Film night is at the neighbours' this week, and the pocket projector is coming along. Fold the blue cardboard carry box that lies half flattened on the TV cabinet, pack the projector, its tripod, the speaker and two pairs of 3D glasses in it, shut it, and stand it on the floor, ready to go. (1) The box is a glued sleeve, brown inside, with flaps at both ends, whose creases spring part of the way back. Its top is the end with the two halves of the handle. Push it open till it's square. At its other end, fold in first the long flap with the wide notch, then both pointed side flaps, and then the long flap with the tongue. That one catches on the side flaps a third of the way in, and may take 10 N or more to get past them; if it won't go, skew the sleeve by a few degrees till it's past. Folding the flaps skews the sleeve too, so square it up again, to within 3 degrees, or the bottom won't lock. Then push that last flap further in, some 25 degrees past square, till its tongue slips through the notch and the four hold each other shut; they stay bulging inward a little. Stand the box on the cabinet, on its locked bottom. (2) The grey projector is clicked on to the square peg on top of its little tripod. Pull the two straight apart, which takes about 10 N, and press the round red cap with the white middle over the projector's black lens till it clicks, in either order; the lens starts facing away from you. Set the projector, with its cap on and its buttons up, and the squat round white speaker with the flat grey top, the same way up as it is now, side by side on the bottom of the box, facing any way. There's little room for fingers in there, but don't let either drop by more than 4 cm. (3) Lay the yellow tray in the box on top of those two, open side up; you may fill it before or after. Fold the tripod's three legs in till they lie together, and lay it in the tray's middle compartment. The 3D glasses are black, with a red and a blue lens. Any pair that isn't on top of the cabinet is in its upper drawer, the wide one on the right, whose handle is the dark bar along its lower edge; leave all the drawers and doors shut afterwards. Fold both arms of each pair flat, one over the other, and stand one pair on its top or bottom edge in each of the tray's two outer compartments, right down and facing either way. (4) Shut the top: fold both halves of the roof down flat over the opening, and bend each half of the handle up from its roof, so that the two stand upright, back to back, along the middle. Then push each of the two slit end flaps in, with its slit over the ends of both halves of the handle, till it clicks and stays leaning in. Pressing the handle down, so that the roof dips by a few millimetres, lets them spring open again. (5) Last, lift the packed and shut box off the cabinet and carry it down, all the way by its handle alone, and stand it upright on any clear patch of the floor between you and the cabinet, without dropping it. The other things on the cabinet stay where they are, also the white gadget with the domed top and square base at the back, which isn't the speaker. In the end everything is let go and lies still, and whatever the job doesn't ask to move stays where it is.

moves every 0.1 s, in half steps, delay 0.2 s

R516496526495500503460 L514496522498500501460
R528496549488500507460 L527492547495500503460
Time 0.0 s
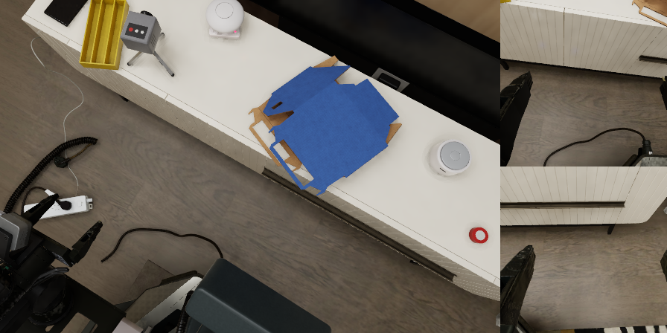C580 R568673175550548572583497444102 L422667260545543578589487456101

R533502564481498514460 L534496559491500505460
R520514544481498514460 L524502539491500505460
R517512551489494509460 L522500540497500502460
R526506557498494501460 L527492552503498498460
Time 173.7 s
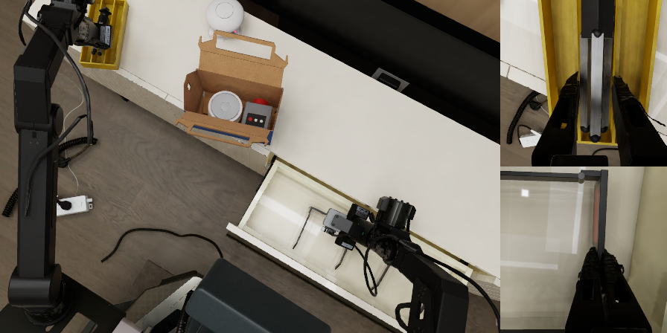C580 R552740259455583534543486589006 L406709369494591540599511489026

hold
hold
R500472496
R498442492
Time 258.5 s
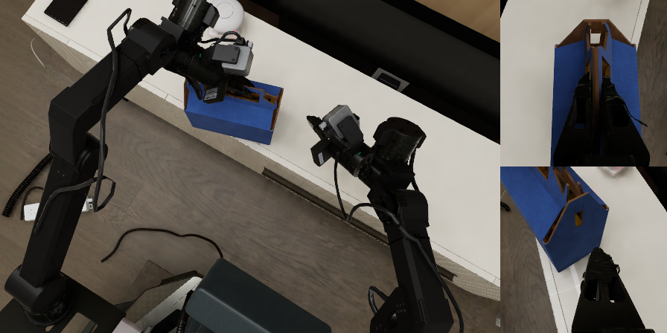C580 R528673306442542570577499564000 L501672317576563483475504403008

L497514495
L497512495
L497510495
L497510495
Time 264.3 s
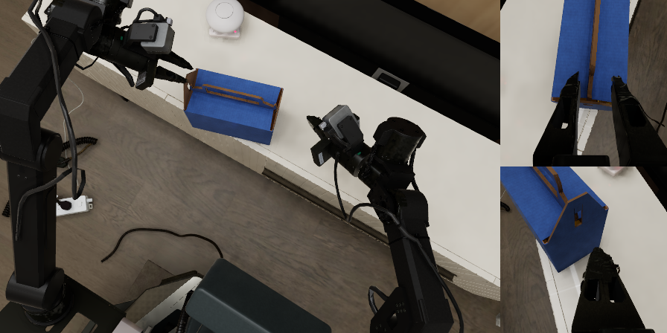C580 R528673306442542570577499564000 L469665323579561490486502401025

R486506504 L440532497498478497475
R476512507 L455538495499480498475
R472516508500502500500 L470536490499484498487
R474516504 L483520492499490498500
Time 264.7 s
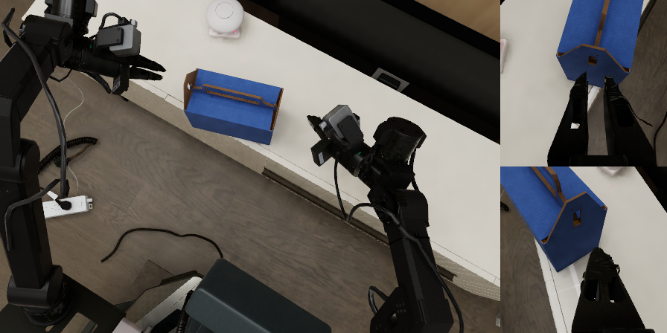C580 R528673306443542571578499563000 L457670325581559501500502400007

R477516500 L504514491
R480512503 L516510492
R479512504 L521510492
R480514503 L521510492
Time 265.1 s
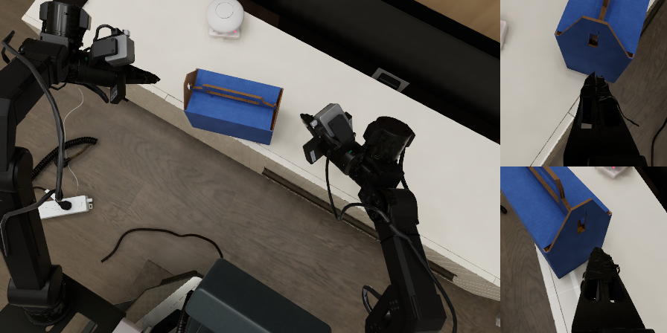C580 R524675307444541572578498562000 L454674324581558506507501400000

R482512502 L518508491
R485510502 L518506491
R484510501 L516506492
R485512502498502501500 L516506492
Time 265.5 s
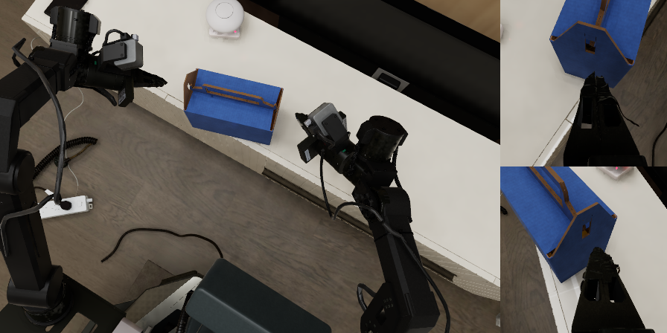C580 R522676308444541572578498562000 L457676323581558506507501400000

R488510500 L512504493
R489508497 L509500495
R494504499 L505498497
R496500500 L505498497
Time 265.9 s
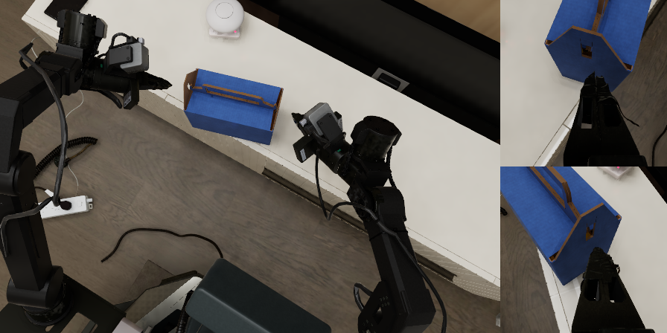C580 R521677309444542572579499562000 L459678323581558506507501400000

R497498499 L503498498
L505498497
R496502498 L503498498
hold
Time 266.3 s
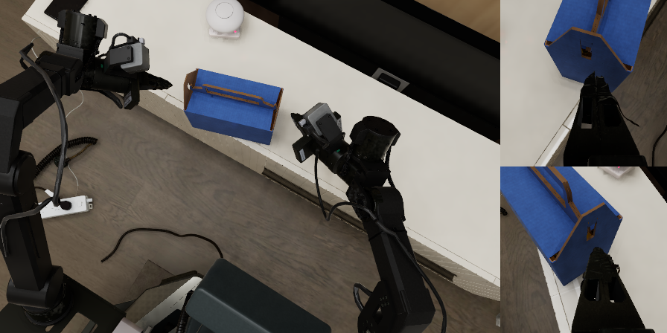C580 R520677308444542572579499562000 L459678323581558506507501400000

hold
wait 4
R482504504 L519502493
R466508509500502500500 L539506488499500498500
R456510508 L544504484
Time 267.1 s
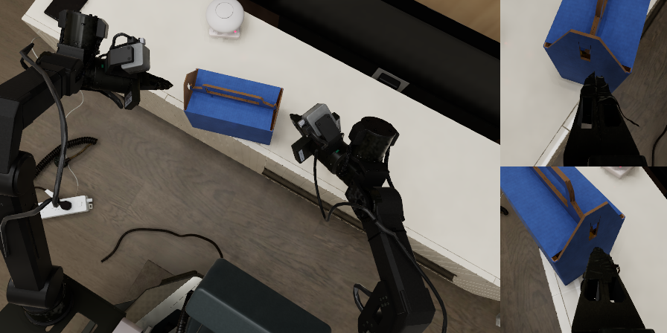C580 R520677308444542572579499561000 L460678322581558506507501400000

R456518506499502498500 L537504487
R464520506 L528508492
R467514504498502501500 L528510492
R470518504 L516508495
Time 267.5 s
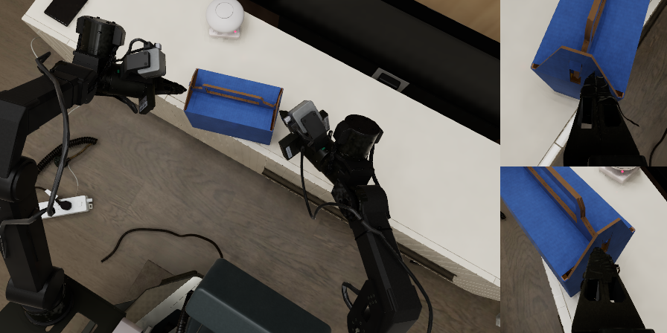C580 R514677310447541574580498559000 L467679320582558506507501400000

R472520503498502501500 L507506496
R479518501 L484496505
R486516497 L466488509
R512504493497496499500 L453482515
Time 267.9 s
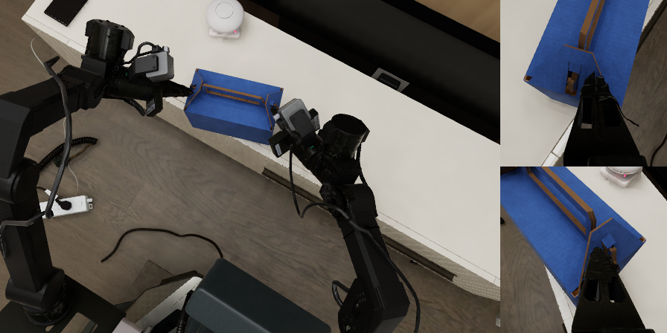C580 R510678312448541575582499557000 L470679319582557505506501400000

R529496489497494499500 L450478519
R539490488497494499500 L455478518
R545486493 L459478518
R539484495502498499500 L464482515
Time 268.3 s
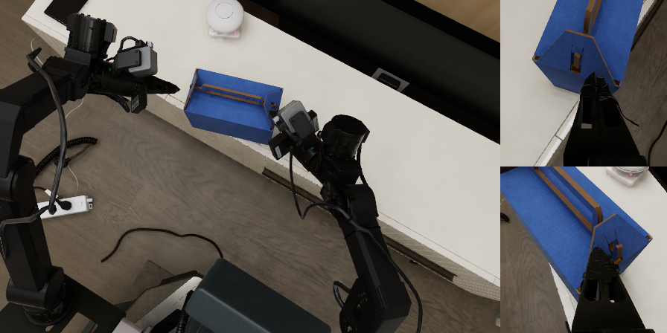C580 R510679310446541573580500560000 L463677320582557504505500400000

R523490495 L477490512
R521494496 L489498509
R518496496 L496502505
R520494495499498498500 L498502504
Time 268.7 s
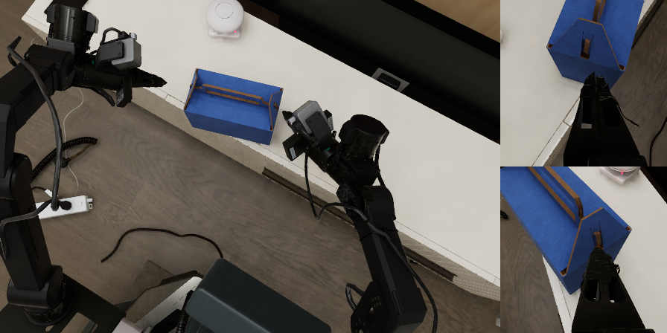C580 R516676309445541573579499561000 L457673322582557505506501400000

R520494495 L498502504
R520492497 L498502504
R520494497 L498502504
R518494498502498499500 L497502502
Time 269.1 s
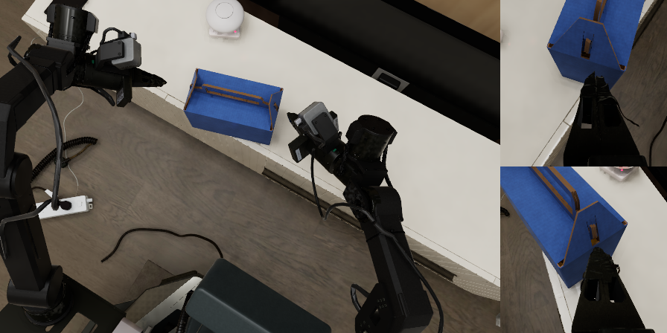C580 R519675308444542572579499562000 L457673322582557505506501400000

R513494499
R509500499
R504502500
hold
